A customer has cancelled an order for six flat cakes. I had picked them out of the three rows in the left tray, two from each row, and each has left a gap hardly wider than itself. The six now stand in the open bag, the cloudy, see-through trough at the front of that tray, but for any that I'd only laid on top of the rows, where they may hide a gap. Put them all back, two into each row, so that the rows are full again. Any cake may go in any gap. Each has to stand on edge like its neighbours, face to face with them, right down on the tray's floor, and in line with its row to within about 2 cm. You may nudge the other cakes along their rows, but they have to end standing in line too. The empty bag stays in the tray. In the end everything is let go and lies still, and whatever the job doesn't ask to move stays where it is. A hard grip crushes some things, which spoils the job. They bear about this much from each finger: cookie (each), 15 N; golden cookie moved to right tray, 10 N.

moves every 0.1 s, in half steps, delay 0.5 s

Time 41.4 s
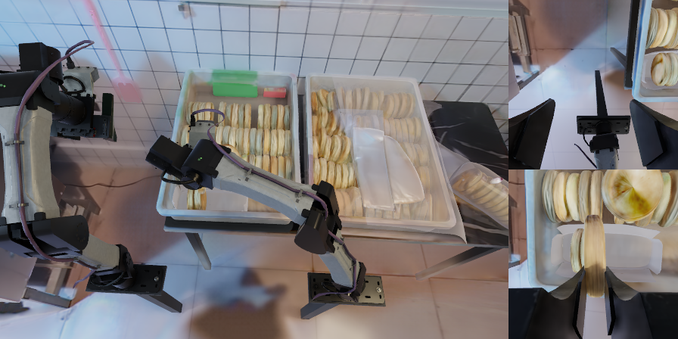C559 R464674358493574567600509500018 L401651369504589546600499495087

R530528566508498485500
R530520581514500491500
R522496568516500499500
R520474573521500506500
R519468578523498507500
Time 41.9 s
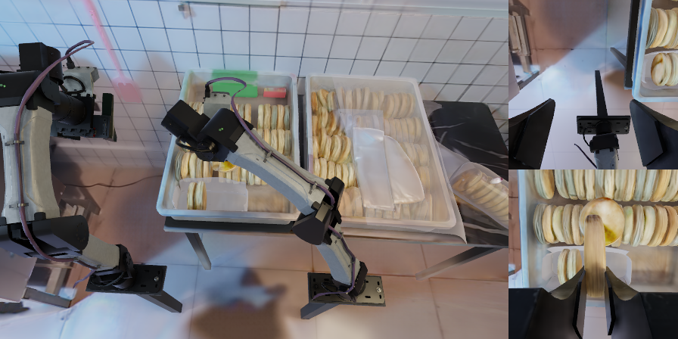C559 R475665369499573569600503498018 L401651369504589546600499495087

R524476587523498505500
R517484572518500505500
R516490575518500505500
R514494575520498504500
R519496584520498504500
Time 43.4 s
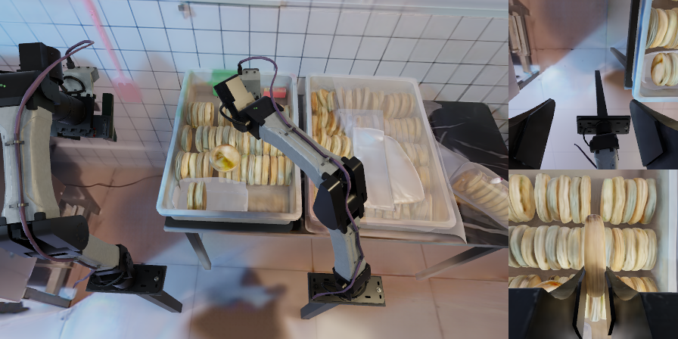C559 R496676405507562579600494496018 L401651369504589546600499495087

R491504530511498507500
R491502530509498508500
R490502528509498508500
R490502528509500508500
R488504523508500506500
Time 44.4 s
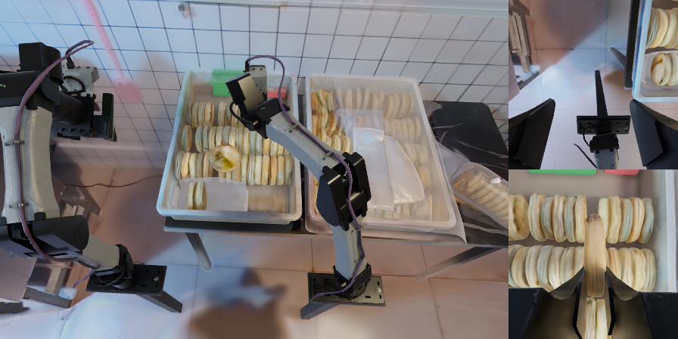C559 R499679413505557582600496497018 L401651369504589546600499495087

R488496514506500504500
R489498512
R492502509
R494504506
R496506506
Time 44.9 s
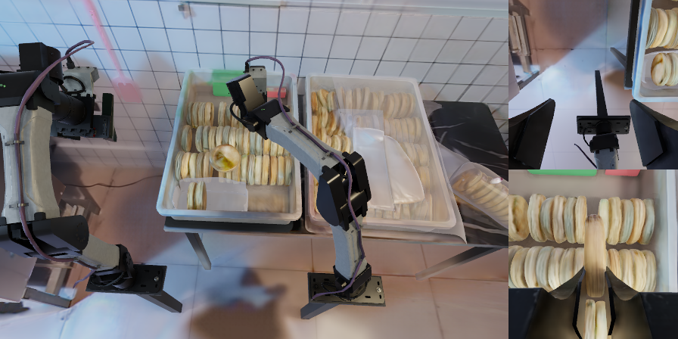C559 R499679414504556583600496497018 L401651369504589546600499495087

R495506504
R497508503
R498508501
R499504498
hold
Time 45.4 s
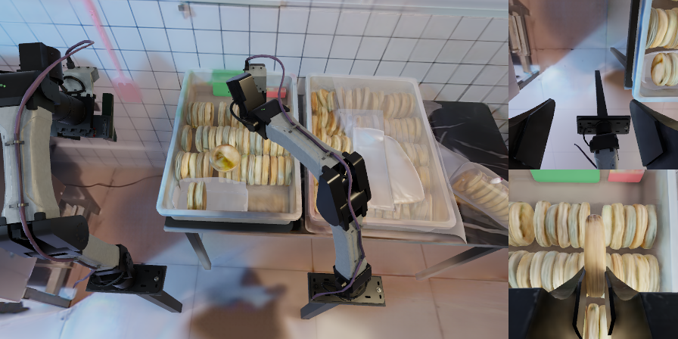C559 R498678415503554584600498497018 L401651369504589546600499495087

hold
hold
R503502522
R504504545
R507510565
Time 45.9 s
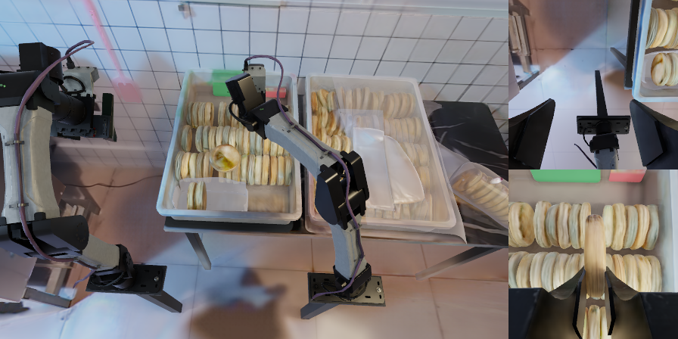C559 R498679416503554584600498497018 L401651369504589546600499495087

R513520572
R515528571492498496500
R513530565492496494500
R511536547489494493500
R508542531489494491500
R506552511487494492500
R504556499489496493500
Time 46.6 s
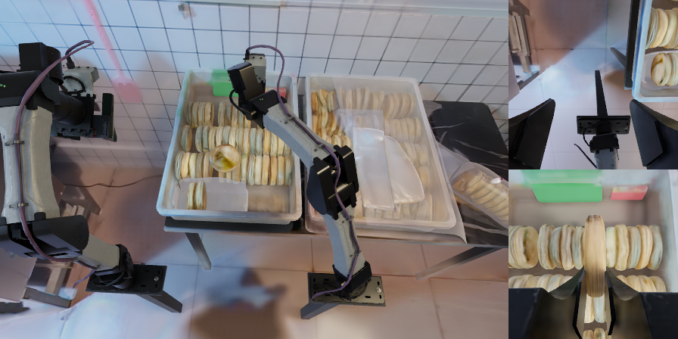C559 R497678428503551586600502495018 L401651369504589546600499495087

R504558492489496493500
R506562492492498494500
R503556497494498496500
R502550499
R500546500
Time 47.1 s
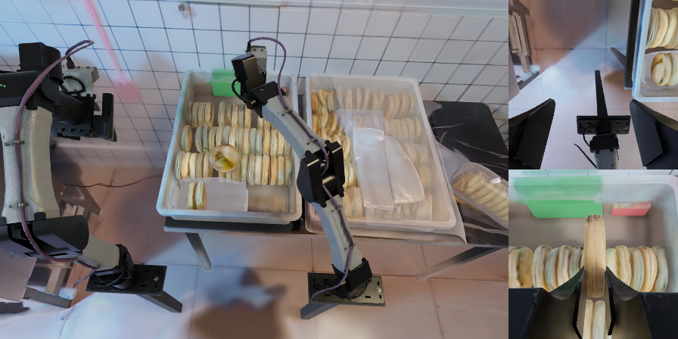C559 R498682439503551586600502496018 L401651369504589546600499495087

R502558499
R502560499
R500550500
R499530503505498503500
R500528500
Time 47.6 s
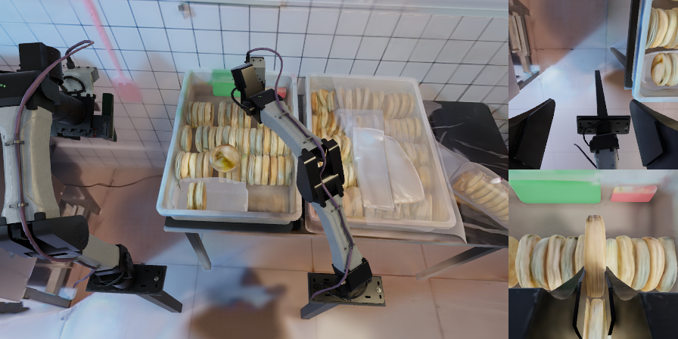C559 R499692438504555584600499496018 L401651369504589546600499495087

R501526497
R503526497
R503518495
R504516494
R504516494
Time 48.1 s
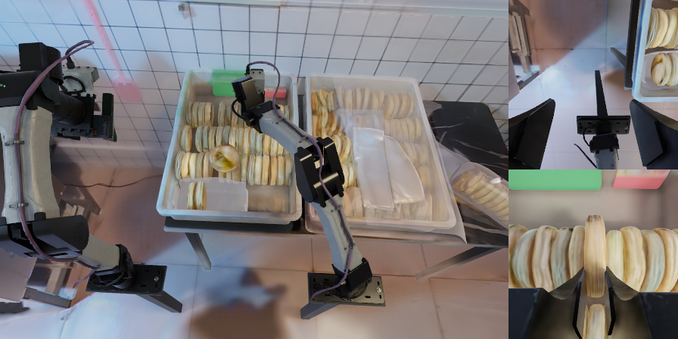C559 R499703437504555583600498496018 L401651369504589546600499495087

R506520492
R506520492
R506518492
R506510492
R504504494
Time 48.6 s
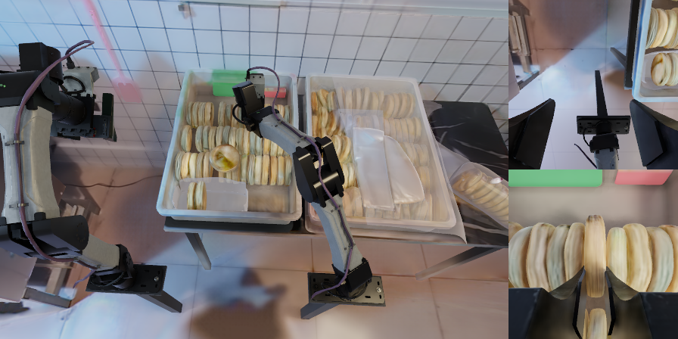C559 R499707437504555584600499496018 L401651369504589546600499495087

R504502494
R504502492
R506502492
R506502492
R507502489
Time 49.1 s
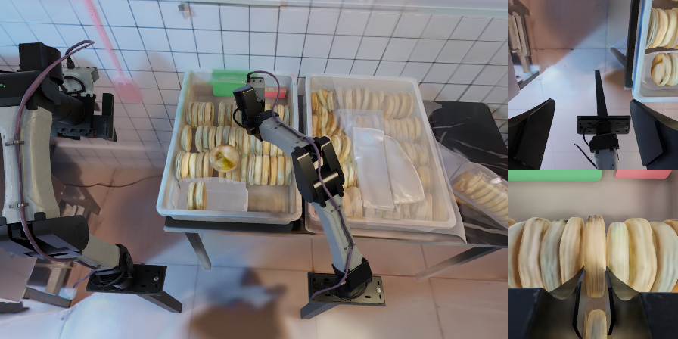C559 R499710437504554584600499496018 L401651369504589546600499495087

R505502490
R506502492495498497500
R506502492
R506502492
R506502492
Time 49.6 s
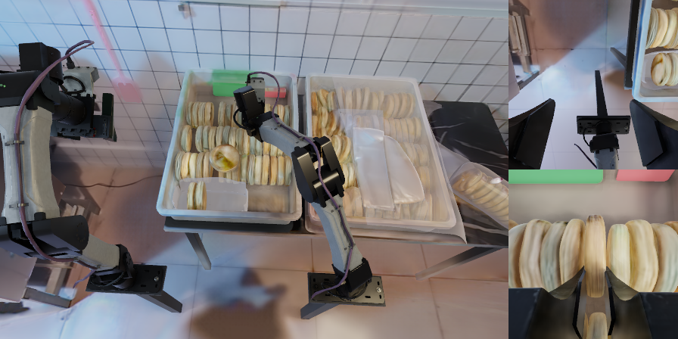C559 R499710437503553585600500496018 L401651369504589546600499495087

R504502494
R503502495
R503502497
hold
hold
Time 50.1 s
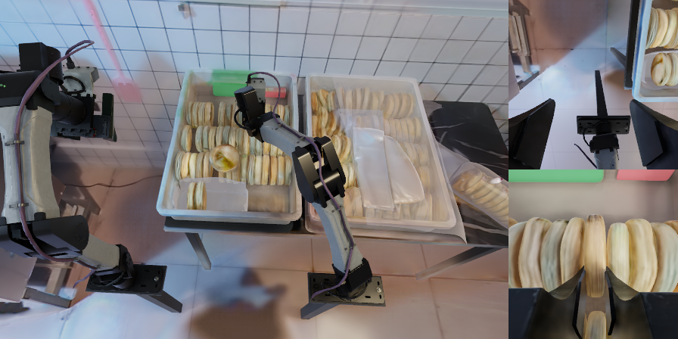C559 R499710437502553585600500497018 L401651369504589546600499495087

hold
R502500499500500500514
R503500501500500500508
hold
R498492507
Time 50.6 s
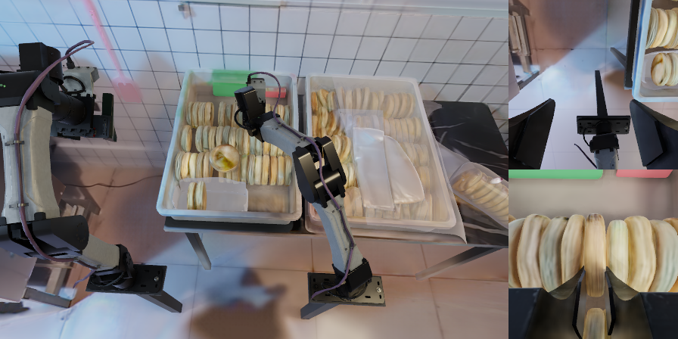C559 R499711436502554584600499498018 L401651369504589546600499495087

R496470506
R495448504
R495422497
R493394492508500504500
R493374485508502506500
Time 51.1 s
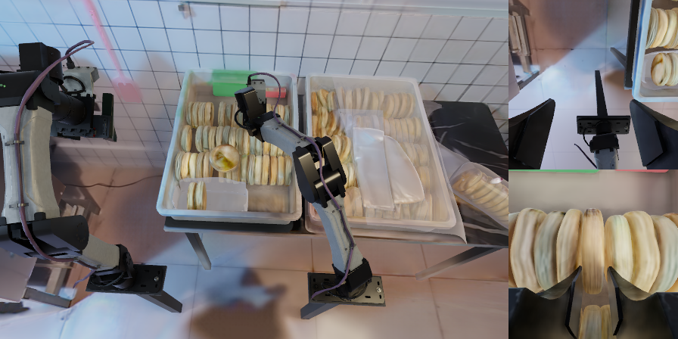C559 R500712435503556583600498498026 L401651369504589546600499495087

R493368477510502505500
R496394480508502504500
R506412467503502503507 L511510496502500499495
R510426455499502503507 L523518494504500501495
R517428444496502501505 L533524491
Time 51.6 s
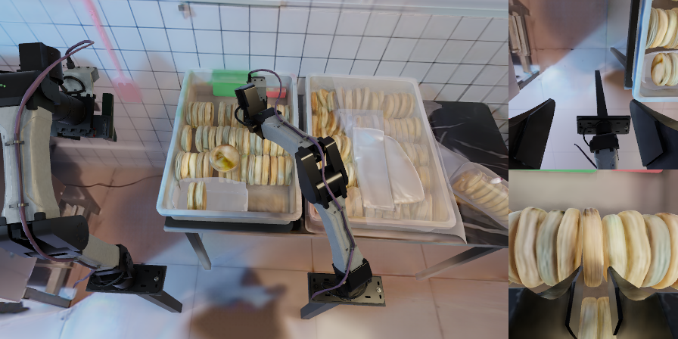C559 R501706433504558582600497498026 L401651369504589546600499495087

R524432433494504502508 L546524493513498500495
R530442429492504502508 L551528494517494501495
R533454426490502503505 L555536495517492501495
R521476447492502502500 L535520505517490501495
R523482448492502502508 L535520510519488500495
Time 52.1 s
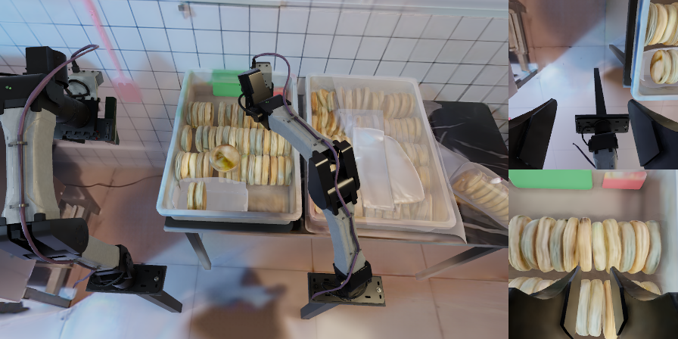C559 R504688428503557582600497498032 L404654368505590544600498493083

R528484445493502504508 L541526510520488502495
R538484431491502505505 L555538501520490502495
R526478450496500506500 L540522506519490500495
R529472455498502507508 L535520510521486500495
R534478451497502505508 L540524512521486500495
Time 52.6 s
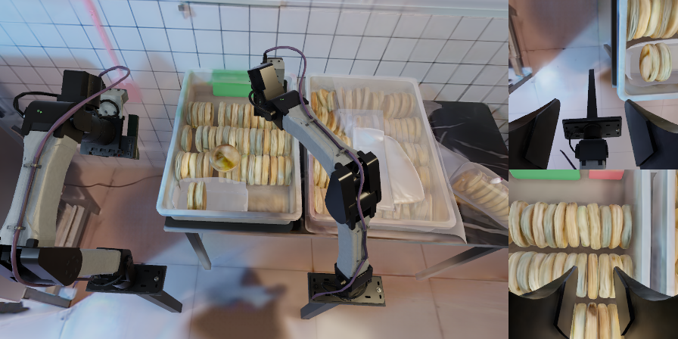C559 R511676416504559581600497497041 L415662364507588547599498490074

R544488435493502504505 L556536503521488500495
R531488452495502504500 L540522506518488498495
R531482454496500506507 L537520509520484498495
R532486450495500504507 L542522512522484497495
R544490435492500502505 L556536503520488498495
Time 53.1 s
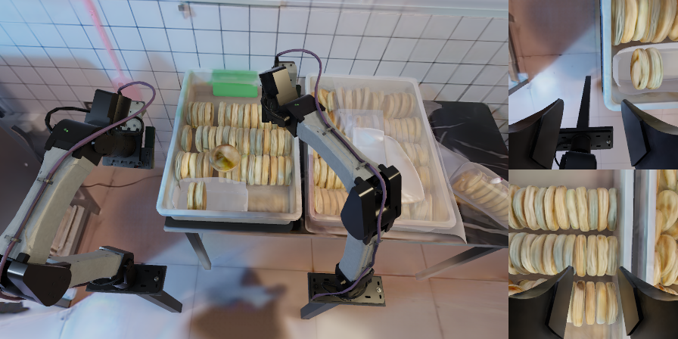C559 R518672405504562579600497497052 L425670362506586551600499490066

R531490452494500502500 L540524506518488496495
R531484452495500504508 L537522511520484496495
R534488449492498502508 L544524511522484495495
R545494437490498501505 L556538505520488498495
R533494452492498501500 L542528507516488497495
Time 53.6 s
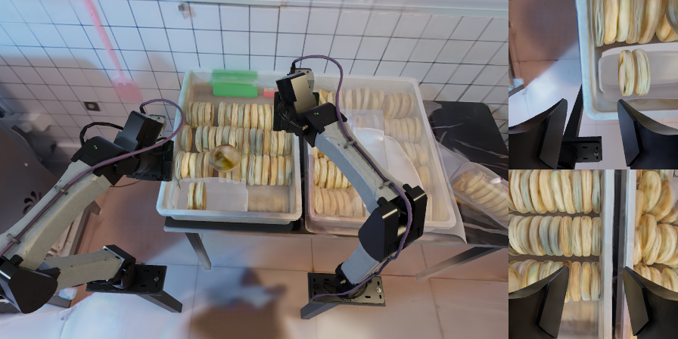C559 R527668394504564577600498496061 L436678359505583555599501490057

R530490450494498500507 L528530514516486497495
R531492448492496501507 L522530516516486497495
R542494436489498499505 L523540512514488498495
R533494452492498501500 L521528512512490498495
R530494450492496501507 L511528515510490499495
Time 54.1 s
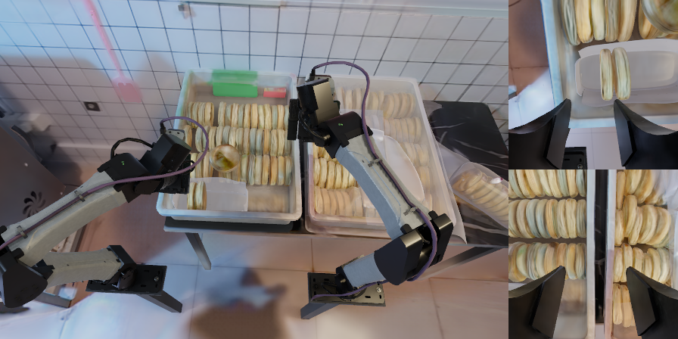C559 R535664384504566575600499495069 L445685356506580559599501490050

R527500455489496499507 L504526518510492499495
R529502455489496499505 L500530513508494499495
R524500458491496499500 L499530511506494500495
R517500467494496500500 L502522512508494499500
R510502474492496501500 L502512512508494499500
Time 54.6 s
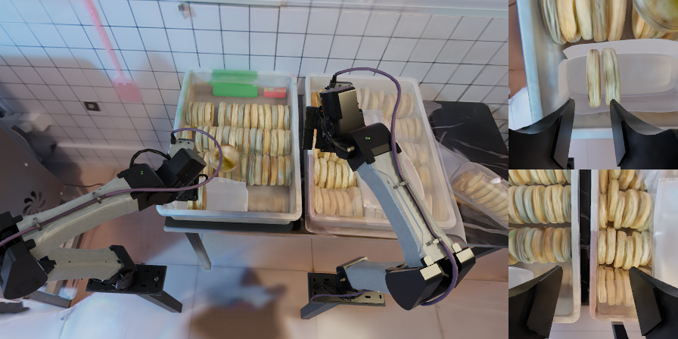C559 R544658373504567574600500494077 L451693355504578563600500492040

R508506480492496501500 L500506513506494500500
R505506484494496500500 L499502511506496500500
R504500486 L497504509507496502500
R505498488 L497502509505496503500
R505500490 L496504508505496503500
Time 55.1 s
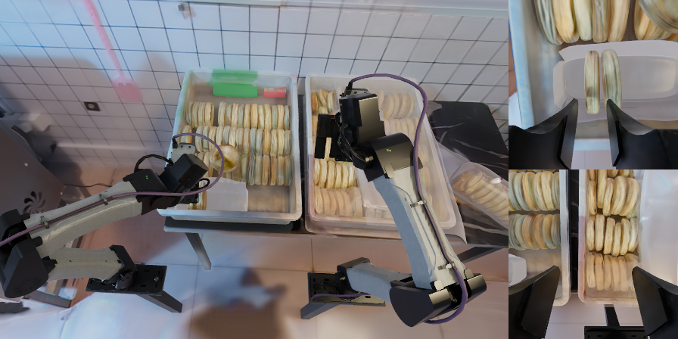C559 R551656364505569572600500494083 L451698356504577563600500494033

R505502490496498501500 L496502508505496503500
R500504494 L497502505
R496504499
R492504502
R493502504
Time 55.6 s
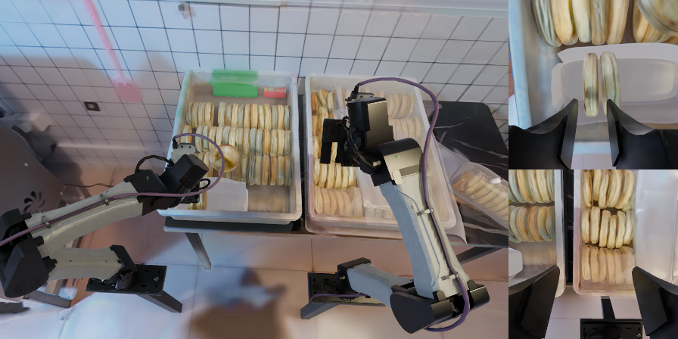C559 R553656361505570571600499495083 L452698357504576564600499494033

R494502506
R494502506
R494502506
R496502506
R496500508
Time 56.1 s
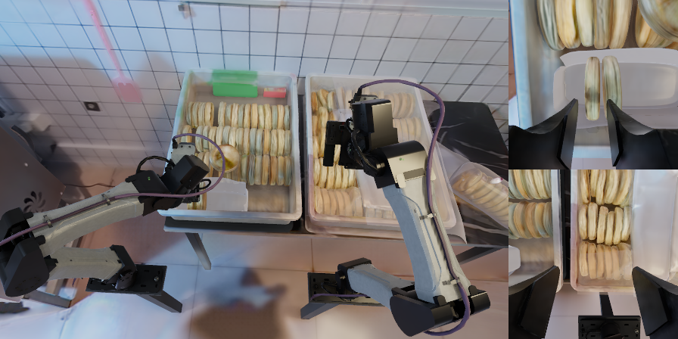C559 R555656359505571570600499494083 L451698357502575566600500496033

R498500507
R498500507
R497498505
R499496503
R499496503
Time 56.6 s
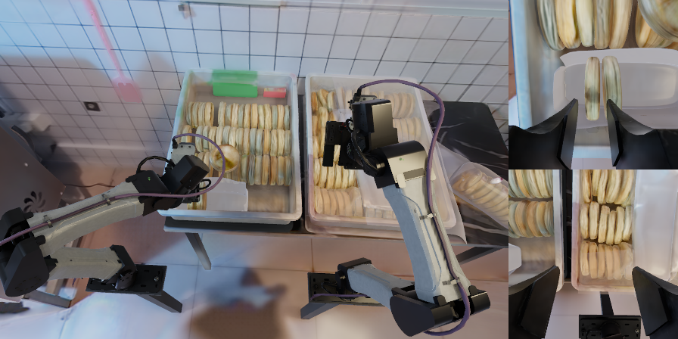C559 R554656359504571570600499495083 L451698357502575566600500496033

R501494502
R501494502
R501496502
R499496503
R499496503
R499496503
R501496502
R501496502
R501496502
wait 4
L495506497
L491508497
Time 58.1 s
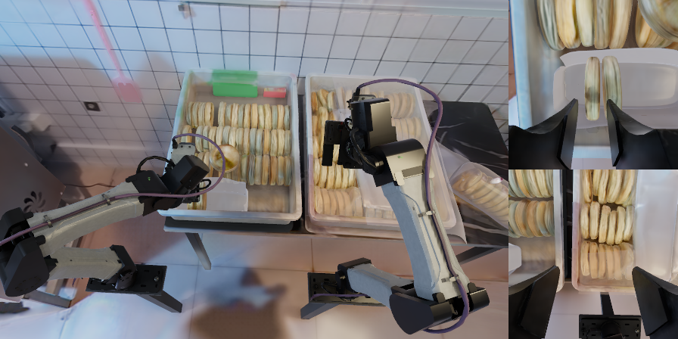C559 R554656359504572570600500495083 L451698357502575566600500496033

L493518498
L499522503
L504522505
L506522506504500494500
L509516510504500494500
L509514510504500494500
L506510511503500495500
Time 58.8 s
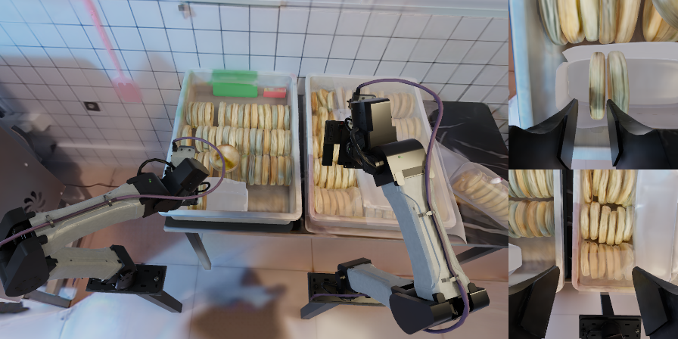C559 R554656359503572570600500495083 L450701356501576565600503496033

L503506510503500495500
L503502510503500495495
L502500508503502495495
L502498508503502495495
L502496508501502496495
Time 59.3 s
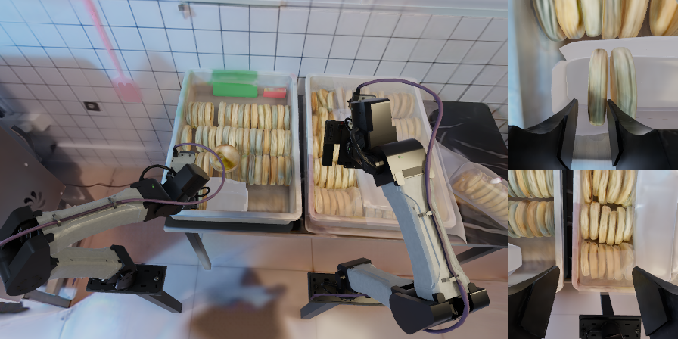C559 R554656359503572570600500495083 L449707356501576565600502496033

L502492508503502497495
L502492508503500497495
L502490508503500497495
L502492506501500497495
L502492506501500497495
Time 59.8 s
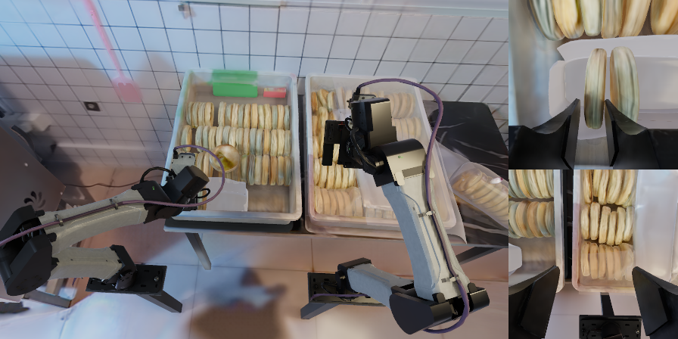C559 R554656359503571570600500495083 L449708356501576565600502496027

L501492504501500497495
L501468504502500499495
L501442502
L501410502
L501388502501500497507
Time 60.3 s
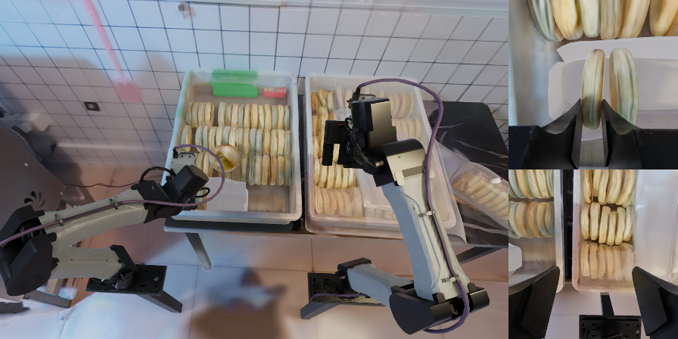C559 R554656359503571570600500495083 L449708356502576565600501496019

L493384498
L485390492
L482396502494500508500
L479396513492500509500
L480430540492500509500
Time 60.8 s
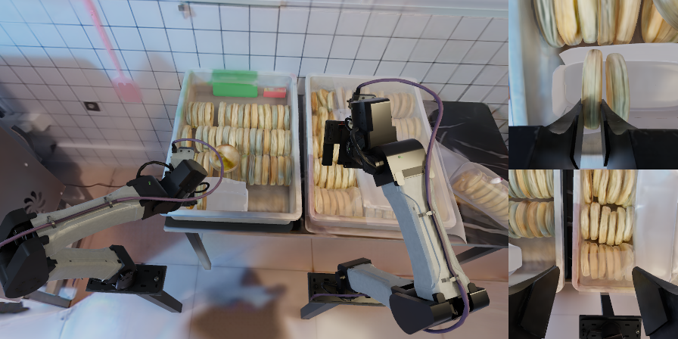C559 R554656359503571570600500495083 L451700358504575566600499495017

L481466559490502509500
L483496564489504510500
L492502572490508508500
L501494580495508504500
L507490586500508500500
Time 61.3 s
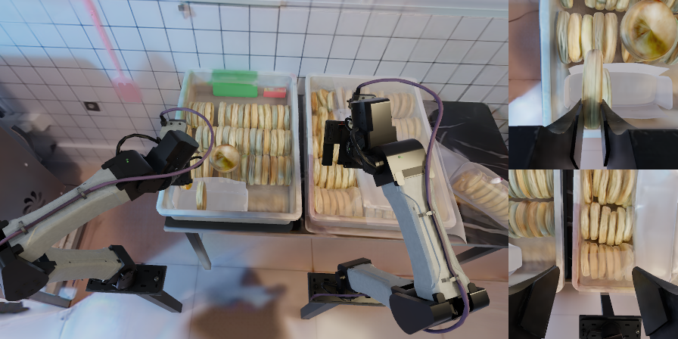C559 R554656359503571570600500495083 L450676362505572569600496497017

L513492592503508497500
L514494588504508494500
L516496581504508494500
L517494570506508494500
L520490555506506494500
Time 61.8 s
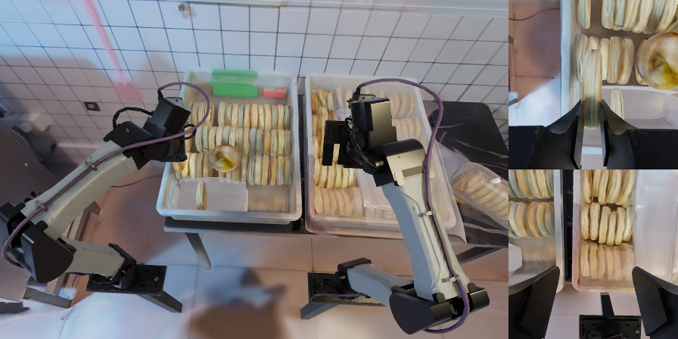C559 R554656359503571570600500495083 L445675376499577564600502499017

L519492546506506494500
L517494541506504494500
L515496539506502494500
L514498537506502494500
L516498537507502496500
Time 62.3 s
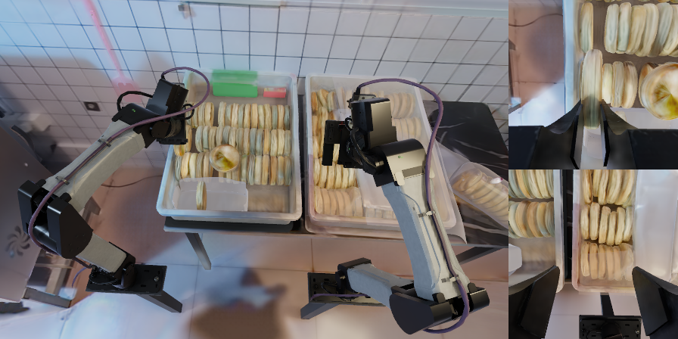C559 R554656359504571570600500495083 L444677389500578563600503498017

L517496539507502496500
L517498539507502496500
L516496535506502494500
L516492529506502494500
L516488524506502494500
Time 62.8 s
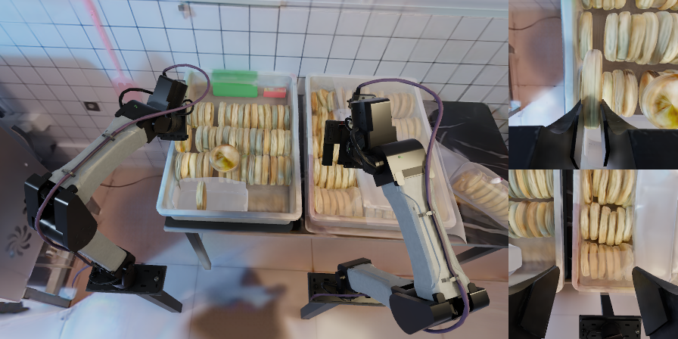C559 R554656359504571570600500495083 L444679393501577563600502496017

L516488522506502494500
L516490522504502494500
L515488520504500494500
L512490517505500496500
L508494510
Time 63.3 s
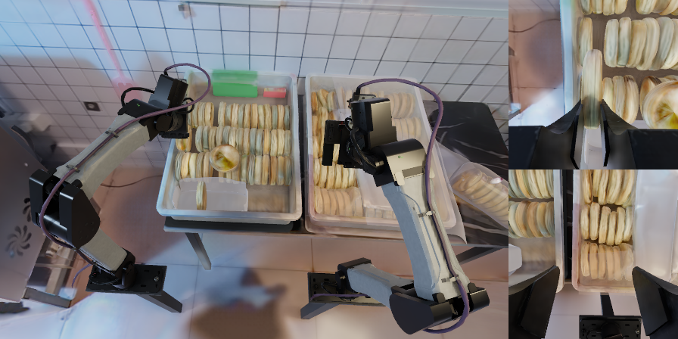C559 R554656359504571570600500495083 L444680396501577564600502496017

L506498504
L504500501
hold
hold
hold
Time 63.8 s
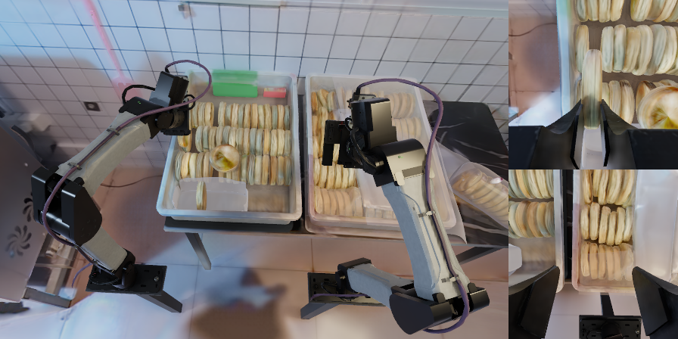C559 R554656359504571570600500495083 L445679398502576565600501496017

L503500522
L505500547
L507504565
L500510571
L495516556
L495520544
L497528522
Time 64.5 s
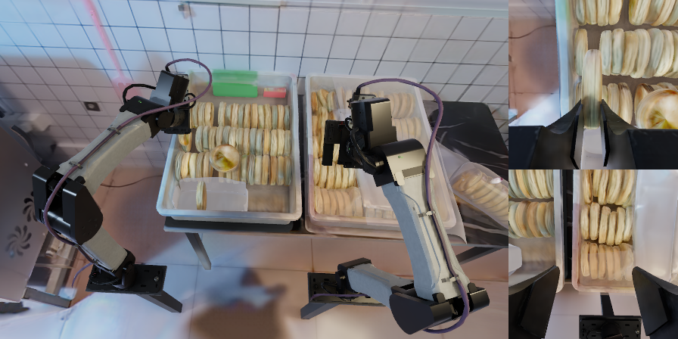C559 R554656359504571570600500495083 L446678400503575566600500496017

L498532513
L498536507
L494546502
L492560494
L491564492495502504500
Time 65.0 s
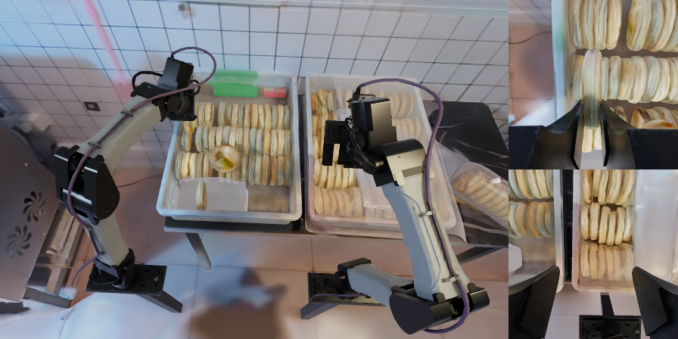C559 R554656359504571570600500495083 L447681412502575566600499497017

L492568494
L492572496
L492576496
L492574496
L493560498
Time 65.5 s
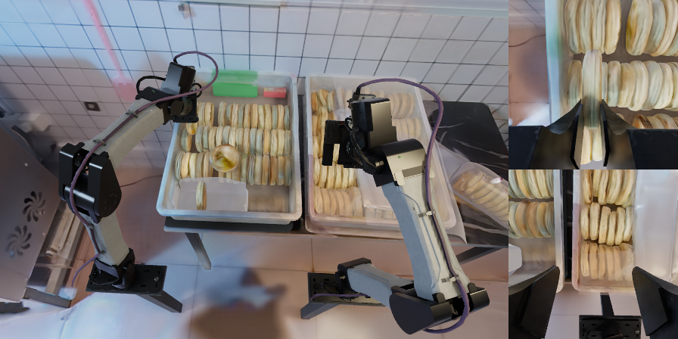C559 R554656359504571570600500495083 L448686414503575567600499496017

L492552494
L491546492
L491546490
L490540489
L490538489
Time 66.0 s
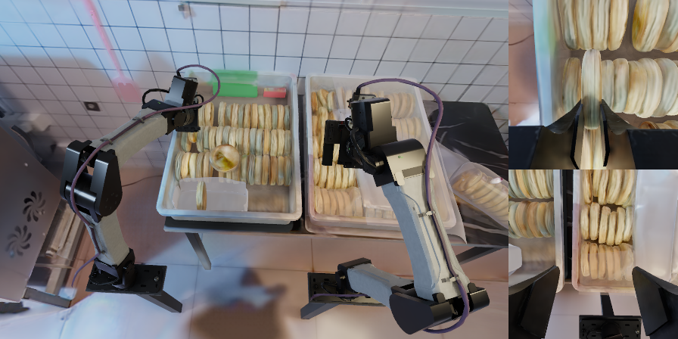C559 R554656359504571570600500495083 L448696414503575566600499496017

L489540487
L489544487494502502500
L489544485492502502500
L489542485492502502500
L489538485493500504500
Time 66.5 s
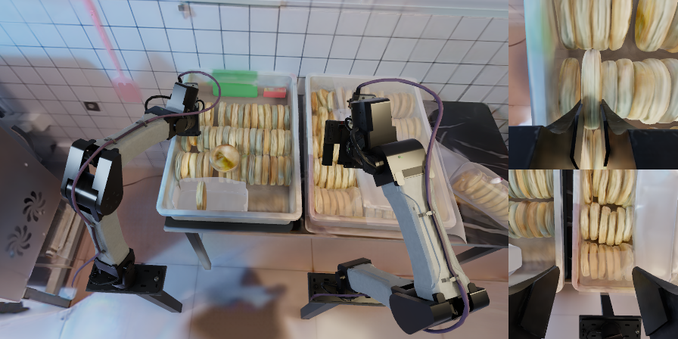C559 R554656359504571570600500495083 L448701414503574567600499496017

L489534485495502504500
L489532485493502504500
L489530485493500504500
L489526485492500502500
L489526485492500502500
